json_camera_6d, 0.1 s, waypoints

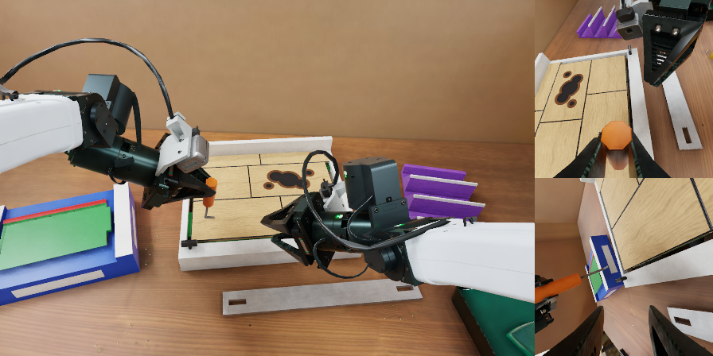R 12 83 585, -77 6 63, 41 80 44, 39. L -95 15 568, 80 31 51, 7 80 -60, 17. Camera 590, 3 -72 -69
{"right": {"position": [0.012, 0.083, 0.585], "rotation": [0.480, -0.599, 0.641, 0.414, 0.799, 0.437], "gripper": 0.039}, "left": {"position": [-0.095, 0.015, 0.568], "rotation": [0.594, -0.516, -0.617, 0.071, 0.798, -0.599], "gripper": 0.017}}

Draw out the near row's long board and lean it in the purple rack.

{"right": {"position": [0.011, 0.082, 0.586], "rotation": [0.477, -0.599, 0.643, 0.412, 0.799, 0.438], "gripper": 0.038}, "left": {"position": [-0.093, 0.029, 0.579], "rotation": [0.439, -0.650, -0.620, 0.102, 0.722, -0.685], "gripper": 0.002}}
